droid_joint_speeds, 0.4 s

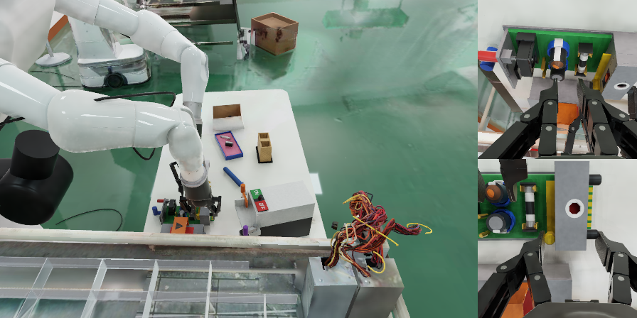R joints 98 -78 -85 32 -89 -67 16, 463 -85 37, 2 26 -97, 100 3 3, 54. L joints -91 80 74 -45 82 65 160, 400 -35 68, -5 -55 -84, 99 4 -9, 21. Camera 623 -801 876, -5 77 -64, 100 6 -1

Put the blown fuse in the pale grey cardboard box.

[0.00, 0.00, 0.00, 0.00, 0.00, 0.00, 0.00, 0.58, 0.01, -0.01, 0.10, -0.17, 0.07, -0.19, -0.13, 0.81]
